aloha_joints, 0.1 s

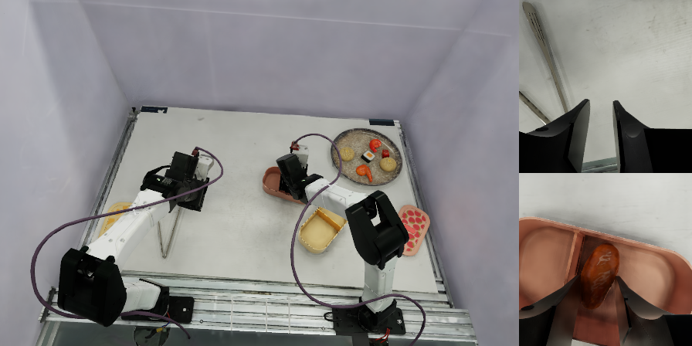R joints 34 114 74 -9 24 28, 429 -80 40, 72 -2 -70, -4 -100 -2, 34. L joints -16 76 58 -42 0 0, 291 224 121, 48 -13 -87, -26 -96 0, 25. Camera -123 32 950, 54 0 -84, 5 -100 3
[-0.280, 1.334, 1.019, -0.729, -0.008, -0.003, 0.30, 0.586, 1.996, 1.284, -0.162, 0.420, 0.491, 0.41]

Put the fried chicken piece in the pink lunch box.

[-0.280, 1.334, 1.019, -0.729, -0.008, -0.003, 0.31, 0.582, 2.004, 1.267, -0.164, 0.422, 0.494, 0.25]
